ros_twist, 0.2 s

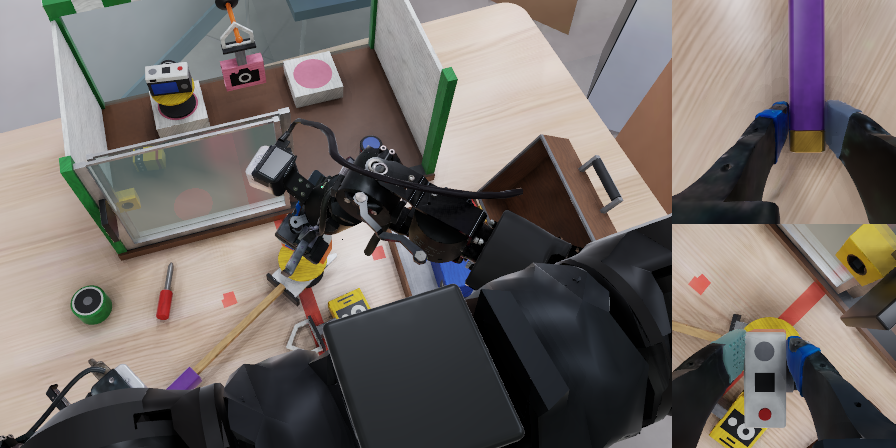R 312 -4 108, 37 35 -86, 70 -72 0, 26. L 166 229 25, 29 -52 -80, -88 -47 -2, 20. Camera -51 66 787, 45 -16 -88, -34 -94 0

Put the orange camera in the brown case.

right_twist: {linear: {x: -0.001, y: -0.112, z: -0.004}, angular: {x: 0.03, y: 0.02, z: -0.66}}
right_gripper: {position: 0.014}
left_twist: {linear: {x: 0.000, y: 0.000, z: 0.000}, angular: {x: 0.00, y: 0.00, z: 0.00}}
left_gripper: {position: 0.007}
